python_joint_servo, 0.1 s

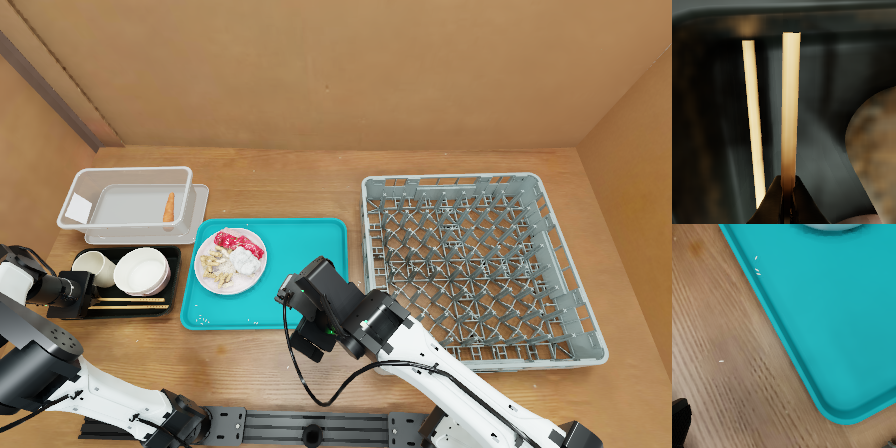R joints 50 78 65 -50 -8 -13, 197 12 188, 19 42 -89, 90 -44 -2, 98. L joints 52 115 81 -50 6 -39, 253 549 45, 14 1 -99, 99 2 14, 5. Camera 52 -38 842, 47 1 -88, 3 -100 0
right.servo_j([0.868, 1.356, 1.139, -0.879, -0.147, -0.223])
right.gripper.move(0.098)
left.servo_j([0.905, 2.006, 1.408, -0.874, 0.097, -0.682])
left.gripper.move(0.005)

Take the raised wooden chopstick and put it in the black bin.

right.servo_j([0.845, 1.348, 1.099, -0.876, -0.093, -0.178])
right.gripper.move(0.099)
left.servo_j([0.914, 2.042, 1.363, -0.828, 0.101, -0.666])
left.gripper.move(0.000)
